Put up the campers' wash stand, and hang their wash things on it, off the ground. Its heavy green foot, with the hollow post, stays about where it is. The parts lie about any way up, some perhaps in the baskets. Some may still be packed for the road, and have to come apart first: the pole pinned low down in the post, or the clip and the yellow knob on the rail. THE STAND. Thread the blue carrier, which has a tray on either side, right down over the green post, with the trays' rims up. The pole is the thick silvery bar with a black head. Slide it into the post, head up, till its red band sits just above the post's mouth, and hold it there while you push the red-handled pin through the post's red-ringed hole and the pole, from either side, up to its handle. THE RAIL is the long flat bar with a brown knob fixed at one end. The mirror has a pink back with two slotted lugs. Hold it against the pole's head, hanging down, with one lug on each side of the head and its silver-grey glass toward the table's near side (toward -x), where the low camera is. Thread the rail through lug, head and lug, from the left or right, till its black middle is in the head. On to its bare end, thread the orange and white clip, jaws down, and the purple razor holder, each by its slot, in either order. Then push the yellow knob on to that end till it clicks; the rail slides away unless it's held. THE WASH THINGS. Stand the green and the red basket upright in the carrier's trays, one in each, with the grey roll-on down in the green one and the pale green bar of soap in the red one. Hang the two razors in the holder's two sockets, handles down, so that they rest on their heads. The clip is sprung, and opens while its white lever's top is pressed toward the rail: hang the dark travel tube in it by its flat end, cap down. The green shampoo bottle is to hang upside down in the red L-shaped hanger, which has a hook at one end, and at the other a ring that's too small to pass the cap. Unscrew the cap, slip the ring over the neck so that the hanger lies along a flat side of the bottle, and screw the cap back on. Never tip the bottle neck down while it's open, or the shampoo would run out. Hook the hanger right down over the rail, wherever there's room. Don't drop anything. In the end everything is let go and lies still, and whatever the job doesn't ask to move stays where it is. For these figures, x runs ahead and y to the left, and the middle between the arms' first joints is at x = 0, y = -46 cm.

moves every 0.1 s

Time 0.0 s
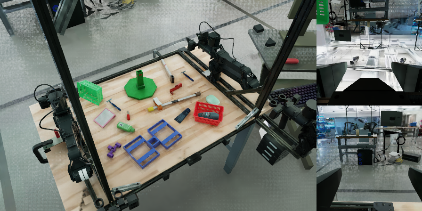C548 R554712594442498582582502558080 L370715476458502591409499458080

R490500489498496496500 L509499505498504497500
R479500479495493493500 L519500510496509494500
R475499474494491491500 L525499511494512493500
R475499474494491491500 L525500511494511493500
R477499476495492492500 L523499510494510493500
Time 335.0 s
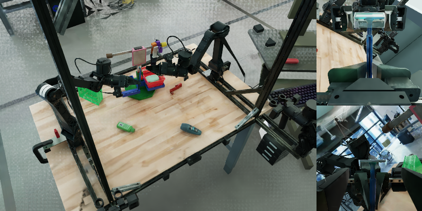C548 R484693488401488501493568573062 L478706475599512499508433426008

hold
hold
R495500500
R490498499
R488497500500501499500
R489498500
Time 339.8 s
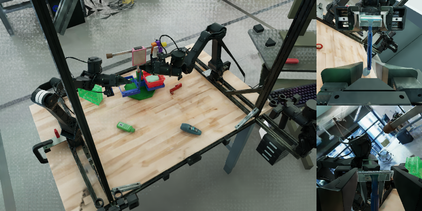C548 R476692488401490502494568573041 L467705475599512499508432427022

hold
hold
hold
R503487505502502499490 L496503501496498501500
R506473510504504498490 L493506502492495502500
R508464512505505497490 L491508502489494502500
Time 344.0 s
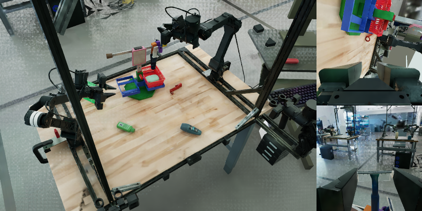C548 R503658529420502560560502580041 L444724478584536540521409536026

R498498508494503499490
R498499508494503499490
R499499504497501500490
hold
R500502500
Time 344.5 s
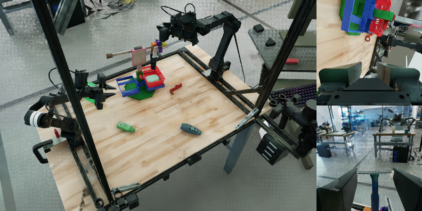C548 R503658531422507563563507577041 L444724478584536540521409536026

R500505500
R499509499
R499509499
R500510499
R500510500
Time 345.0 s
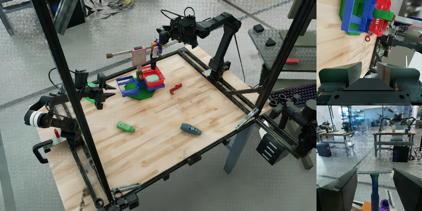C548 R503662531422507562563507578041 L444724478584536540521409536026

R500507499
R499507500
R499508500
R499508499
R499508498
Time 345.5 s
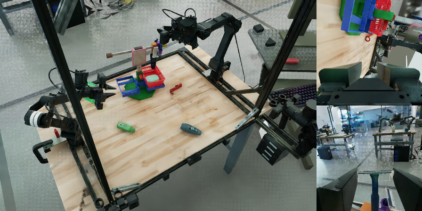C548 R503663532422506563563511577041 L444724478584536540521409536026

R498510498
R498511498
R498511498
R498509498
R498507499
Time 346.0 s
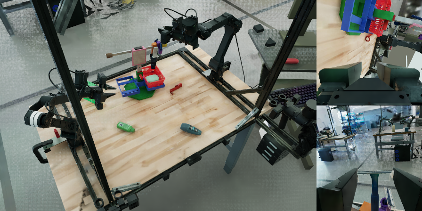C548 R504663532422505563563514577041 L444724478584536540521409536026

R498506499
R499506499
R499507499
R498507499
R498507498
R498506499
R498506499
R498506498
R498506498
R498506499
R498507499
R499503500
R498499500
R499495499
R499492499
R499493497503500499490
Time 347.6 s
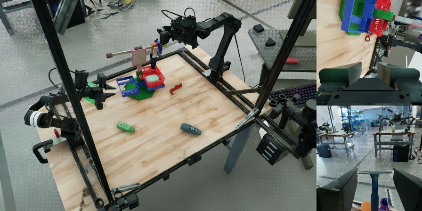C548 R503663531422507563563508577041 L444724478584536540521409536026

R499492496505501501490
R500492496504501502490
R499494497504500501490
R500497498
hold
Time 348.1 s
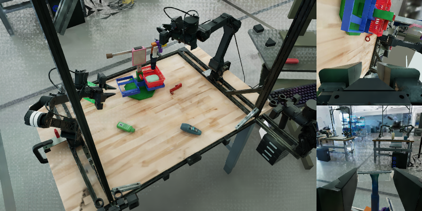C548 R503659530422501563563503578041 L444724478584536540521409536026

hold
hold
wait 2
R499500501499500500490
R499500501498500499490
R499500500
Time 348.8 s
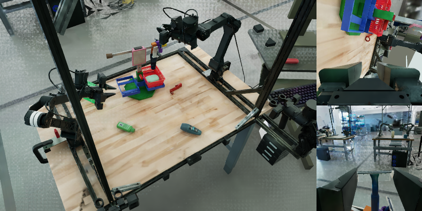C548 R503659530423503563563505577041 L444724478584536540521409536026

R499501500498500499490
R499503500
R499503500
R499505499
R499506499
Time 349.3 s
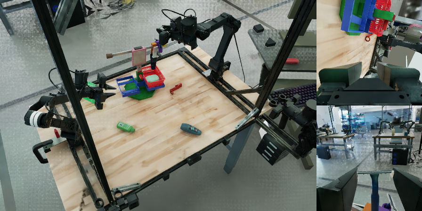C548 R502661530422504563563505577041 L444724478584536540521409536026

R499507499
R500505499
R499504499
R500504500
R500504500
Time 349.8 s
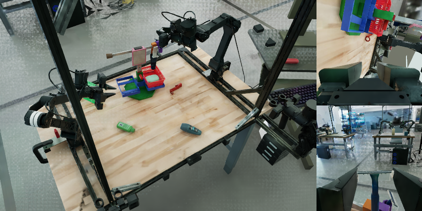C548 R502664530422504563563505577041 L444724478584536540521409536026

R499505500
R500504500
R500504500
R500502499
hold
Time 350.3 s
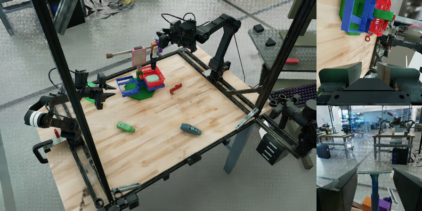C548 R502665530422504563563505577041 L444724478584536540521409536026

hold
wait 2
R499506499
R499512499
R499519499
R499523499
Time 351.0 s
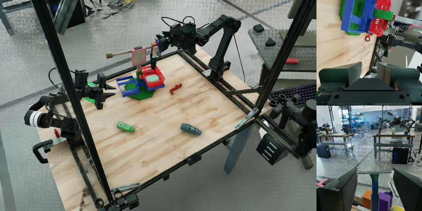C548 R502670529422504563563505577041 L444724478584536540521409536026

R499523499
R499520499
R499515498
R499512499
R499510499
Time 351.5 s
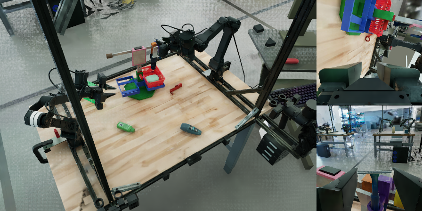C548 R502678529422504563563505577041 L444724478584536540521409536026

R500509500
R500507499
R500507499
R499506500
R499506500
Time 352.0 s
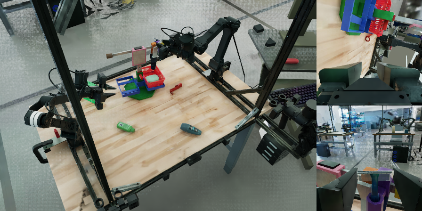C548 R502682529422504563563505577041 L444724478584536540521409536026

R500506499
R500505500
R499503500
hold
hold
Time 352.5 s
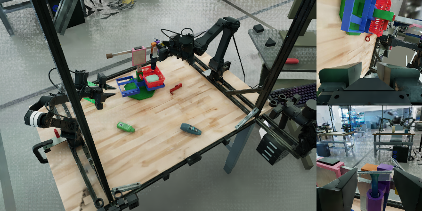C548 R502683529422504563563505577041 L444724478584536540521409536026

hold
hold
R500500499500500500514
R500500499500500500512
R500500500500500500510
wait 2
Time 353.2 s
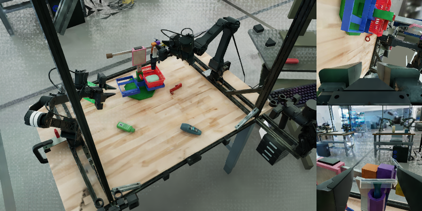C548 R502683529422504563563505577051 L444724478584536540521409536026

hold
R503500498
R506500496
R507500496
R505500497
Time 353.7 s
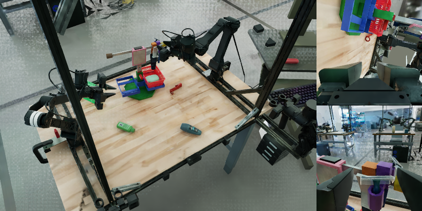C548 R503683527422504563563504578051 L444724478584536540521409536026

R504500497
R504500497
R504499497
R504500498
R503500499
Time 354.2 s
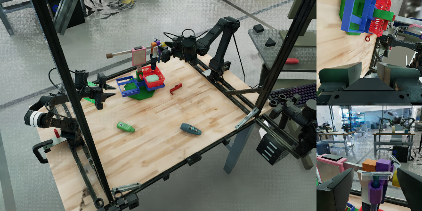C548 R505683526422504563563505578051 L444724478584536540521409536026

hold
hold
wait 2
R504505498500496496500 L491506497497496500500
R509510495500493491500 L484512494495491500500
R512514493500489487500 L482512499492486499500
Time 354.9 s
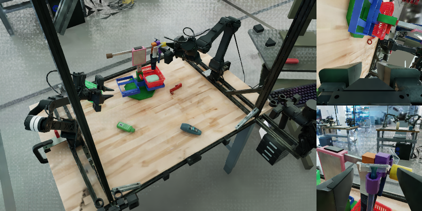C548 R508686525419511558558500581051 L440727477581537545518411542026

R513517493499487486500 L485507505491484498500
R513518496500487485494 L489499512490483496500
R512518497501487485494 L493494515490483494500
R510520499501486484494 L496490517491484493500
R509520500500486484500 L496489517491484493500
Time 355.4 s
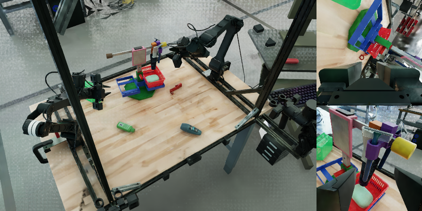C548 R514695523414533539537487592045 L436725483569540561496418558026

R509521502500487484500 L494491514491484492505
R509521503500487485500 L494492512491484491505
R508522505501487485495 L492494509490485491500
R507522504501486485495 L490493508490485491500
R507524505501486484494 L488496505490485491500
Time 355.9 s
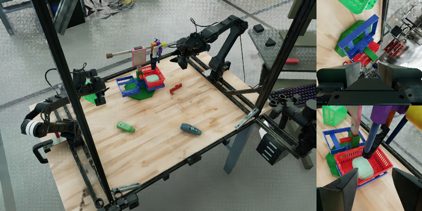C548 R518705526420556520511481598039 L433722488557542571469432566030

R507525506500486484500 L486498503490485491500
R508527506500486484500 L484501499489486491500
R508527506501487485500 L483501496489486491500
R509529505501487485500 L482504493489486491500
R510530505501486485500 L481505491489486491500
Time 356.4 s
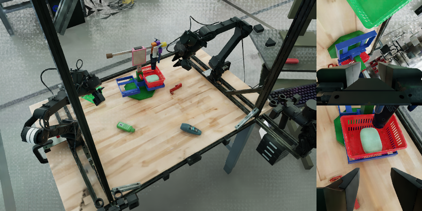C548 R522719529435576504483481597037 L425722487545548575443450565030

R511532504500486484500 L479507488489486491500
R511533503500486484500 L480508486489486491500
R513535502500487484500 L482511486488487492500
R514535500500487485500 L484512487489487492500
R510523500501492490500 L490509491493492495500
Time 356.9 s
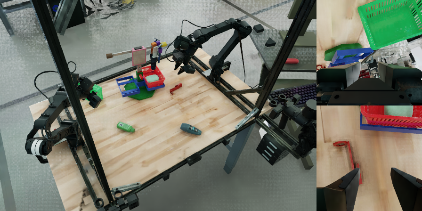C548 R528735530458590491458489590037 L416726481535557575423471557030

R510523499500492491500 L493510495493492495500
R512529498500491489500 L493513496492491493500
R512528498500492490500 L493513496492492494500
R511523496500493492500 L496517502492492494500
R510521497500494493500 L499519507493492494500
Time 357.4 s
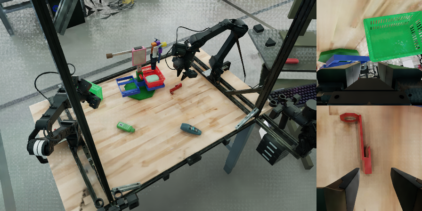C548 R534747529474596487447497585037 L413732480531562573414485549030

R510520497500493493500 L499520508493491494500
R505511498500496496500 L500511505496495497500
R502504499 L501508505497497498500
L502509505497498498500
L501510505498497498500
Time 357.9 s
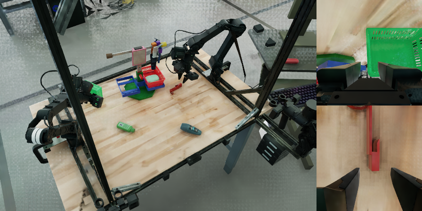C548 R536751529479597486442499582037 L414738483528566570410494542030

L501508504498498499500
L501507504
L501505503499499499500
L501504503499498499500
L501505502
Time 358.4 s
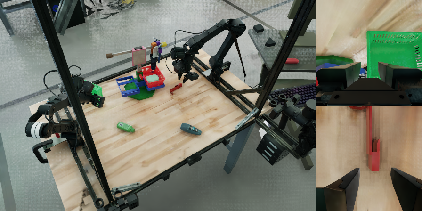C548 R536751529479597486442499582037 L414741484528567569409496540030

L501505503499499499500
L501504502
L501502501
hold
hold
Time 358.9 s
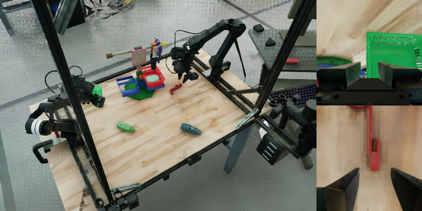C548 R536751529479597486442499582037 L414742485527567569408497539030

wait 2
R498509499 L502507506
R495517497 L504513512
R495521497 L505515514
R495519497501500501500 L505515513
R497511498501500501463 L502509507499500500470
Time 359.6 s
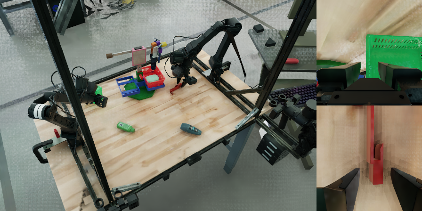C548 R534759527479597486442499581030 L416748491527567569408497540025

R499504500500500500463 L500503502500500500470
R499500501500500500477 L500500501500500500481
R500500501500500500490
R500500499500499500490
R501500500500500500490
R500489500 L500489499
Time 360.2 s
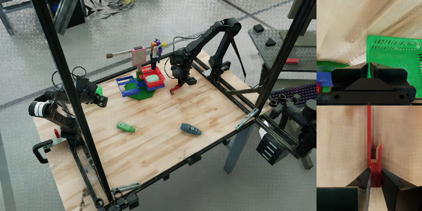C548 R534759528478597487442498582010 L416748491527568568408497539002

R500478500 L500477499
R499471500 L500471500
R500471501 L499471501
R499482500 L500483500
R500494500 L500493500
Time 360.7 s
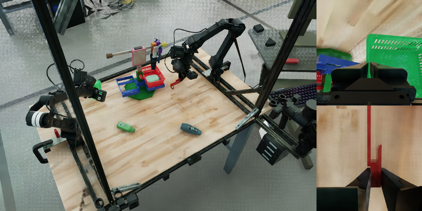C548 R534748528479597487442499582010 L416737491527568568408497540002

hold
hold
R511502491498504498490 L497491500496497497499
R522504481495509496490 L495483501492494494499
R528506476494512494490 L494478501491492493499
R529506477494512494490 L494479499491491493499
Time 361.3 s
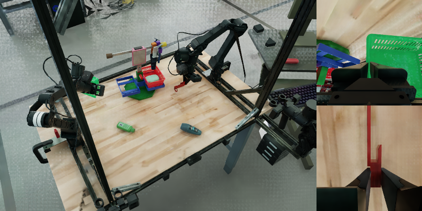C548 R541750522482597484451505587011 L415732491527572564406506533002

R527505479494511495490 L494481498491492494499
R527505479494512495490 L495483497491492493499
R527505478494512494490 L496483497491491493499
R527505478495511494490 L496485496491491493499
R526508479495511495490 L495483495490490492499
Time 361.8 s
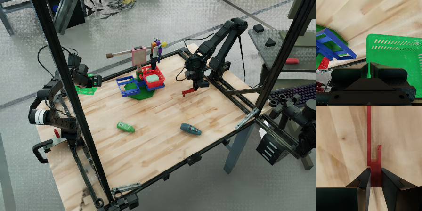C548 R557753510488597478471518594011 L412722490526579556404522514002

R526510478494512495490 L495482494488488491499
R516507487496508496490 L497488496492492494499
R507510495498503498490 L498490496492492494499
R502514498 L497487495490490492499
R502514498 L497485495488486490499
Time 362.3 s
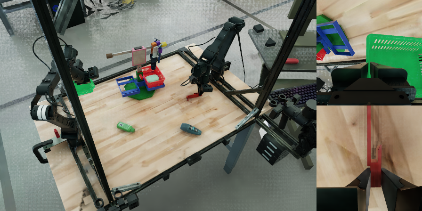C548 R563758505489596474480523595011 L410715488528584547407535491002

R500510499 L499487496488486490499
R500506500 L500489497488486491499
L500490499488486491499
R501501501501501499514 L501493501488485491499
R501501501501501499511 L502494502488485490499
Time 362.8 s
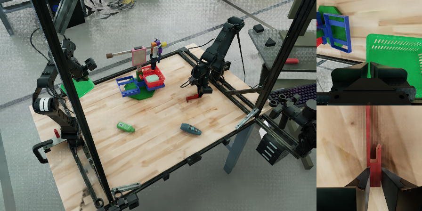C548 R563760504489596474481523595016 L410710487531588536420544460002

R500501501500501500508 L503495504488485491499
L503496506489485491499
R501495502 L504498509489485492499
R502489503 L505499510488485491499
R502480505 L506501513488484491499
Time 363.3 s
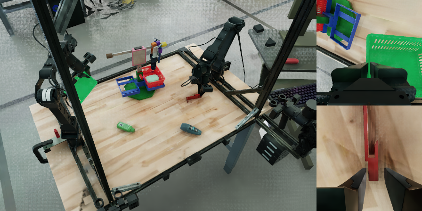C548 R564757505489596474482523596021 L412709492535590527441544432002

R502474506 L507502513489484492499
R503468507500500500510 L509504516489485492499
R504465507500499500510 L509504517489484492499
R502477504500499500506 L506503511493490495499
R502482503 L507504513493490495499
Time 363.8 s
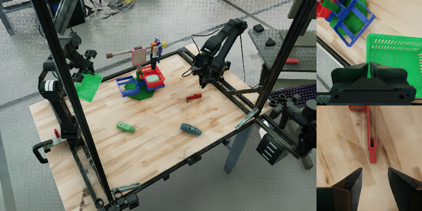C548 R565744508489596475481523595030 L415711499540589521464536414002

R502479503 L511507517491488494499
R501484502 L515509522489485492499
R501495502 L516510524488484492499
L518512525488484492499
L520513525488484492499
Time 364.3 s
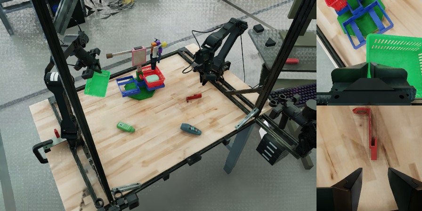C548 R565739509489596475481523595030 L423717510546588515492521403002

L522514525489484492499
L523514525489485493499
L515509516493491496499
L516509515493491495499
L522512519492489494499
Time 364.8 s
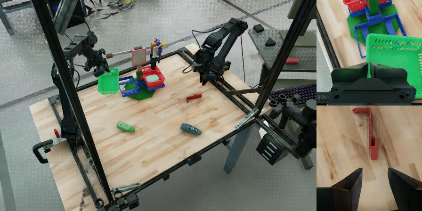C548 R565739509489596475481523595030 L432723519551585512514506401002

L520511517492490495499
L520510515493492495499
L520509515493492495499
L520509514493492495499
L515507510495494496499
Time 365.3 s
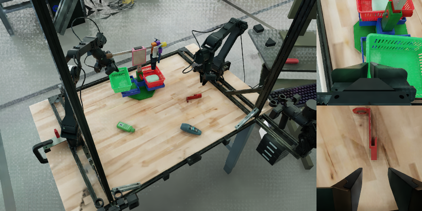C548 R565739509489596475481523595030 L442729527556582509529491405002

L511506508496496497499
L510506506496496498499
L509504505497497498499
L508503504498498498499
L506502504498498499499
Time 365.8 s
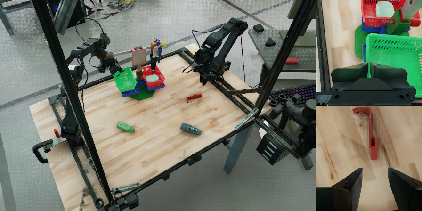C548 R565739509489596475481523595030 L446731529558581508533486407002

L505501503
L504502502499498499499
L504502502
L504502502499498499499
L503501502
